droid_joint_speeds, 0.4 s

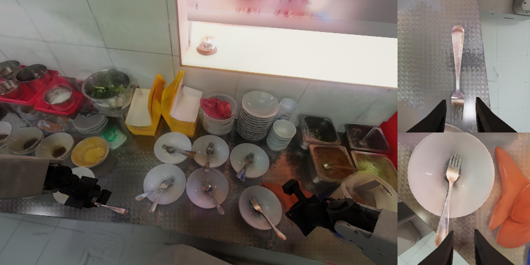R joints -57 -63 96 122 -72 -48 -16, 398 -146 169, 20 28 -94, 82 -57 1, 21. L joints 27 100 -86 -114 11 10 28, 211 502 108, 2 -16 -99, -99 -11 -1, 30. Torso joints -79. Base. Head 21 53. Camera 132 78 834, 56 21 -80, 36 -93 1

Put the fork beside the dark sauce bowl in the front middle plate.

[0.00, 0.00, 0.00, 0.00, 0.00, 0.00, 0.00, 0.75, -0.01, 0.01, -0.01, 0.01, -0.01, -0.02, 0.00, 0.65, 0.000, 0.000, 0.000, 0.000, 0.00, 0.00]
